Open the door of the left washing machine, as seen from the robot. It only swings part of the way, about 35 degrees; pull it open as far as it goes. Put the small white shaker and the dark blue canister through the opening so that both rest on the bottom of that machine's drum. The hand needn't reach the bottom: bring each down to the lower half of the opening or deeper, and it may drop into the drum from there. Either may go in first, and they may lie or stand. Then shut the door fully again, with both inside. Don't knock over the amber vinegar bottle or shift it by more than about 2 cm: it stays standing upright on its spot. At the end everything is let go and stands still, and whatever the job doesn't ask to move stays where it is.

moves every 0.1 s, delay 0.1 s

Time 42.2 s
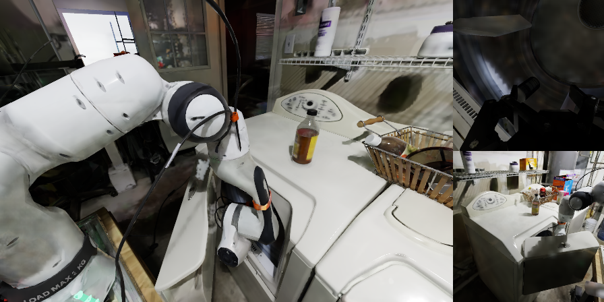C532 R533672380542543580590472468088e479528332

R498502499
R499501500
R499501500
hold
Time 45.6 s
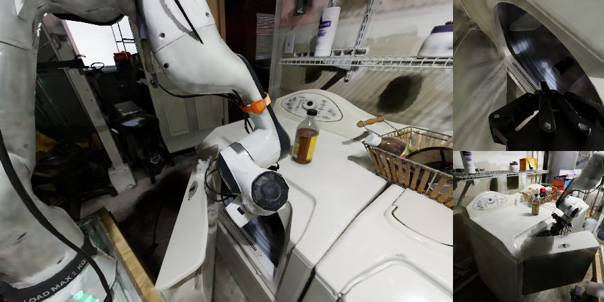C532 R516622355498579561599509492000e452474317

R460426506489497502500
R456428508489497501500
R450434509489497499500
R446439510489496498500
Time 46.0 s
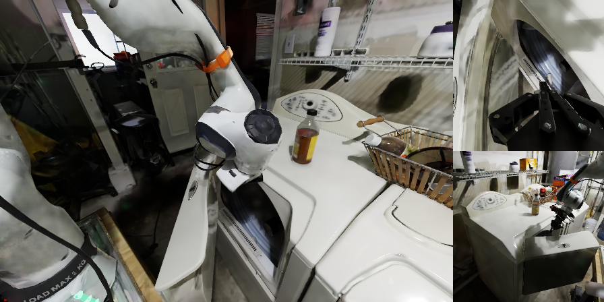C532 R507603359492586550599510498000e435462307

R440449510489496497500
R436457509488495496500
R432471507487495495500
R430482504487495494500
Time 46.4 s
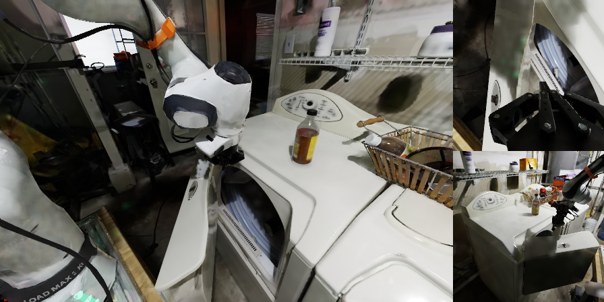C532 R491590364489592537599509506000e419457294

R430500501486495493500
R433513498485495492500
R439527495485496492500
R445536494485496492500
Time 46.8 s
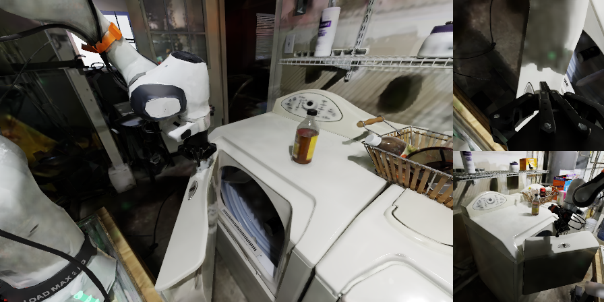C532 R469590367491597522599505515000e409456288

R455543495487497493500
R463548496488497494500
R474549498489498495500
R482550500491499497500
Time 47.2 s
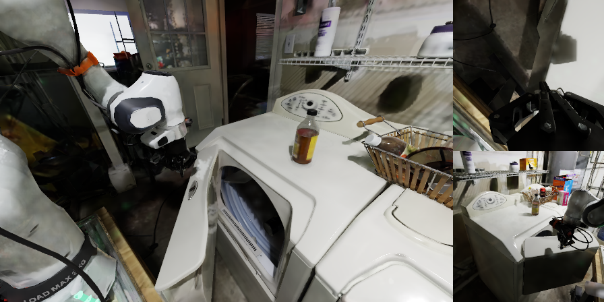C532 R454602365497600508598501521000e408456294

R492544501494501498500
R498539502496502499500
R502528504498502500500
R503520506
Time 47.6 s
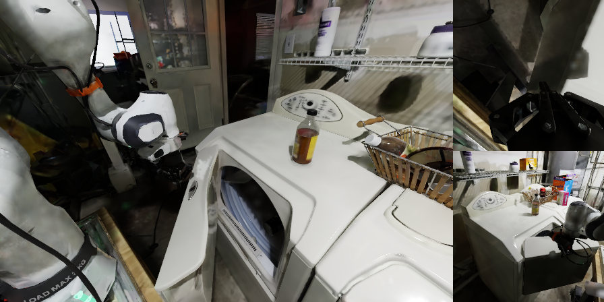C532 R450614364500600500597500523000e416457305

R506511507
R508505507
R511502506501503499500
R514500505501503499500
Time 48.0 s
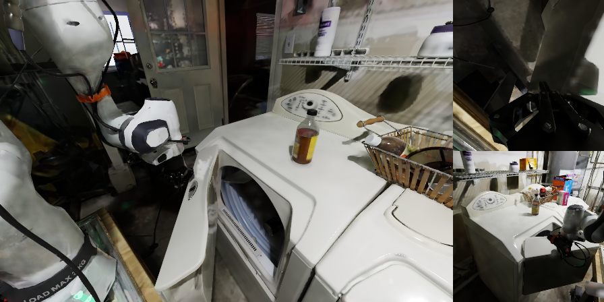C532 R451618364499600499597501524000e421459309

R515500503
R515500502501501500500
R517501501500500500500
R518501501500498500500
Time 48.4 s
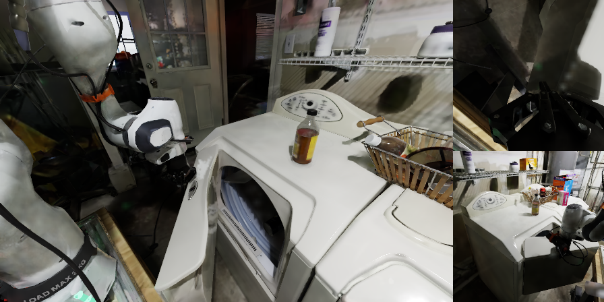C532 R453618365500600500597500522000e422459309

R523501500500495500500
R527501500500494500500
R535500501500492500500
R541500501500491500500
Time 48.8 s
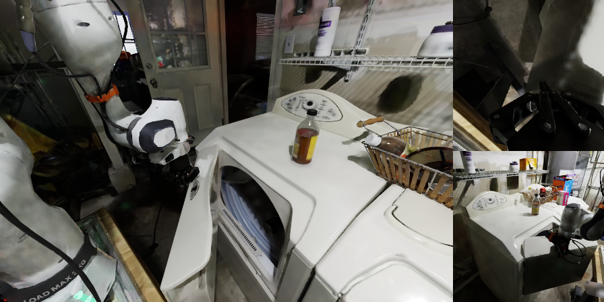C532 R456618365500600500596500526000e424460310

R547500503500490500500
R550500505500490500500
R551500507500489500500
R550500509499489500500
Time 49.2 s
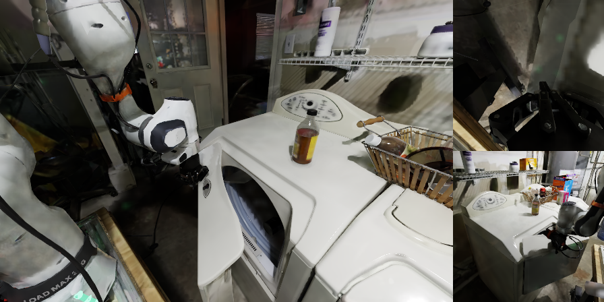C532 R466618366500600501594500535000e428461311

R548500511499489500500
R545500512499490500500
R540500512499490500500
R537500512499491500500
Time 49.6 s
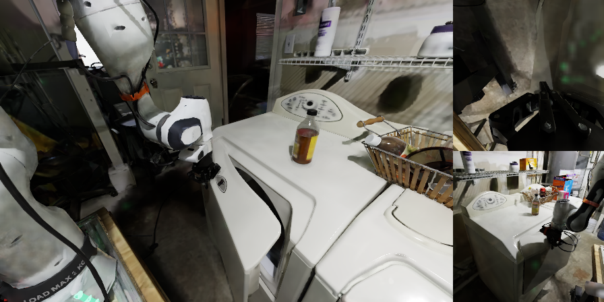C532 R477618368500600500590500545000e433463313

R532500511499492500500
R529500511499493500500
R525500509500494500500
R522500508499494500500
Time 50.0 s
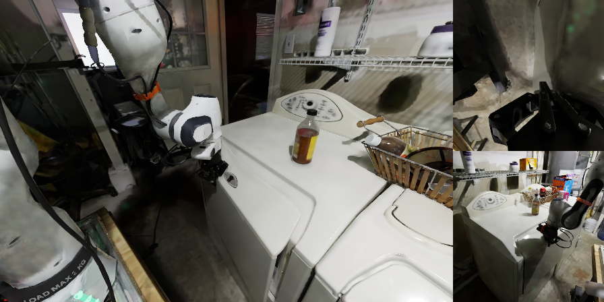C532 R484618371500600500586500551000e437465314

R520500506499495500500
R518500506499497500500
R517499505
R516499504
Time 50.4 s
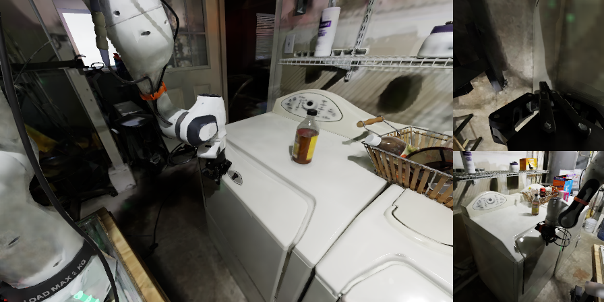C532 R487618373500600501584500554000e439466315

R514499503
R512499502
R510499501
R510499500
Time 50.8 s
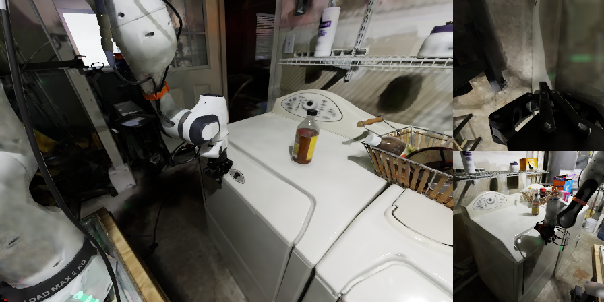C532 R489619374500600501584500554000e440466316

R510498500
R510498500
R509498501
R509498501
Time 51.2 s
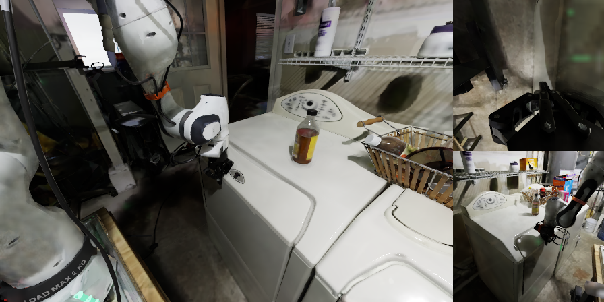C532 R489619374499600499584501555000e441466316

R509498502
R509498502
R508498502
R508498503
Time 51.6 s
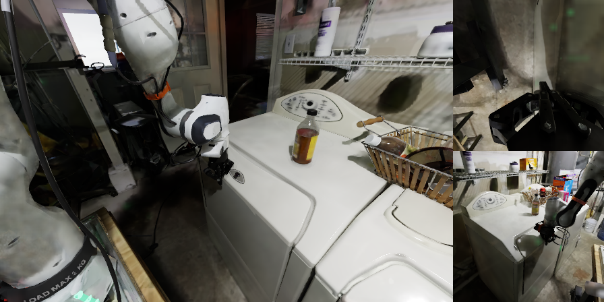C532 R489619373499600499584502555000e441466316

R508497503
R504495500
R500493497
R495481490
R490469483
R490452479
R489439477
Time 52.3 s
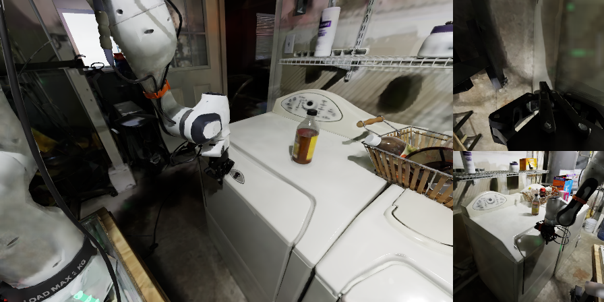C532 R490616372499600499583501555000e438465314

R489431478501500500540
R488431478500500501540
R486437480500500501540
R487444483500500502540
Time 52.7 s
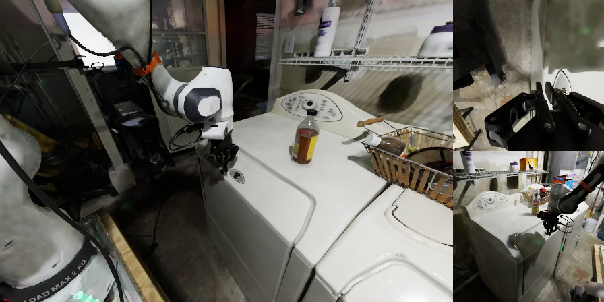C532 R494598368501600500584499555018e426459305

R487455487500500502540
R488464490500500502540
R487476492500500503540
R486485494500500503538
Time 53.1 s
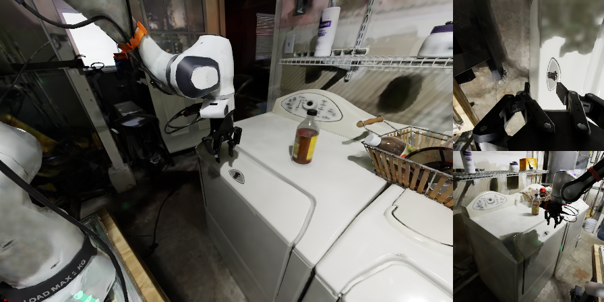C532 R496583366503600500583498555056e417456299

R485494495500500503528
R484499496500501503519
R483502496500501504510
R483503496500501504500
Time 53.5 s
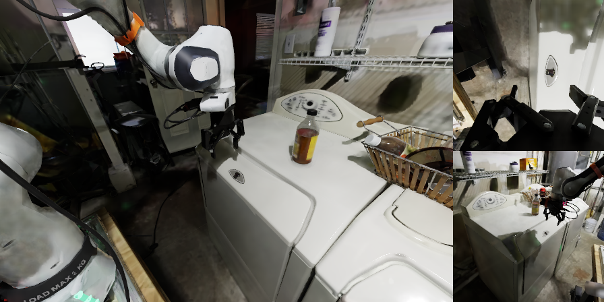C532 R496580365503600500583498556089e415456298

R483502496500501504500
R484502496500501503500
R486502497
R488501497
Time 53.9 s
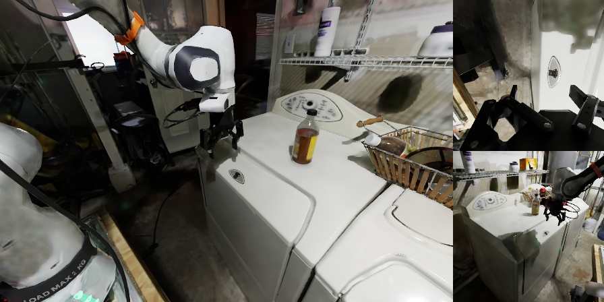C532 R495580365501600500584500555089e414456298

R490501498
R493500499
R497500500
hold
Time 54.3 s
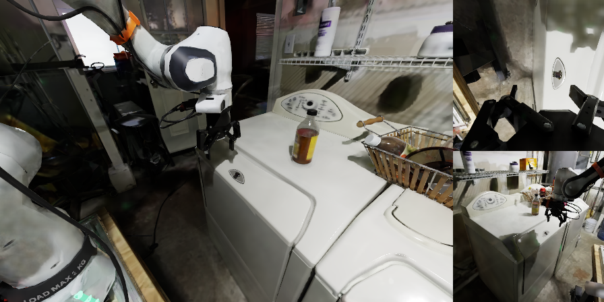C532 R492580364500600500584500555089e413456297

hold
R502501501
R502501501
R502501501
R502501501
R502501501
R502501501
R502501501
R502501501
R502501501
R502501501
R502501501
R502501501
R502501501
R502501501
R502500501
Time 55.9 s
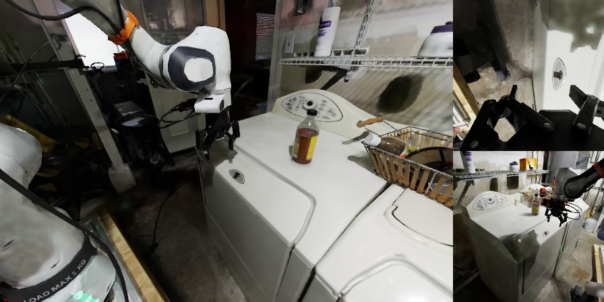C532 R492580364500600500584500555089e412456297

hold
hold
hold
hold
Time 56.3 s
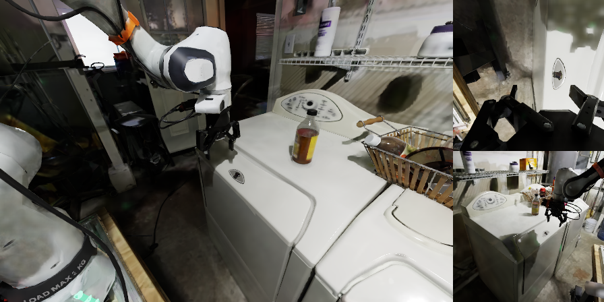C532 R492580364500600500584500555089e413456297

done
